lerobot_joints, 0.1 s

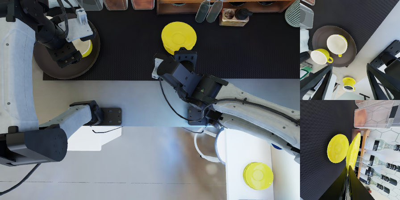R joints 58 56 26 -23 45 -49, 224 -97 401, 83 -1 -56, 56 2 83, 4. L joints 6 72 72 -84 -3 67, 208 261 474, 10 6 -99, -87 -49 -12, 80. Camera -4 -5 997, 10 3 -99, 0 -100 -3
{"right_j1.pos": 58.1, "right_j2.pos": 55.9, "right_j3.pos": 26.1, "right_j4.pos": -22.7, "right_j5.pos": 45.4, "right_j6.pos": -48.6, "right_grip.pos": 4, "left_j1.pos": 6.2, "left_j2.pos": 72.2, "left_j3.pos": 71.9, "left_j4.pos": -83.6, "left_j5.pos": -3.0, "left_j6.pos": 66.8, "left_grip.pos": 82}

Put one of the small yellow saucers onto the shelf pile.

{"right_j1.pos": 57.9, "right_j2.pos": 55.3, "right_j3.pos": 26.1, "right_j4.pos": -22.9, "right_j5.pos": 45.2, "right_j6.pos": -48.7, "right_grip.pos": 0, "left_j1.pos": 6.2, "left_j2.pos": 72.2, "left_j3.pos": 71.9, "left_j4.pos": -83.6, "left_j5.pos": -3.0, "left_j6.pos": 66.8, "left_grip.pos": 82}
